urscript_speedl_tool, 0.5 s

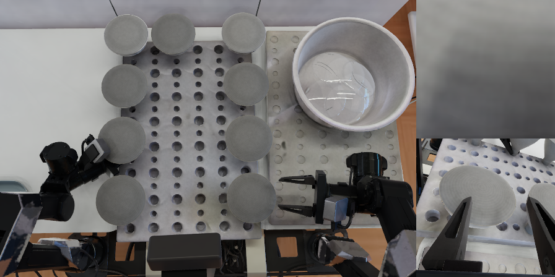R 173 701 20, -97 21 9, 3 -29 96, 56. L -204 826 146, 74 40 54, 60 -3 -80, 33. Camera 868, 1 98 20, 100 -1 0

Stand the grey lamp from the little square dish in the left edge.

speedl(in_tool([0.000, 0.000, 0.000, 0.00, 0.00, 0.00]), a=5) # right
rq_move(106) # right
speedl(in_tool([-0.002, 0.000, 0.001, 0.00, 0.00, 0.01]), a=5) # left
rq_move(105) # left
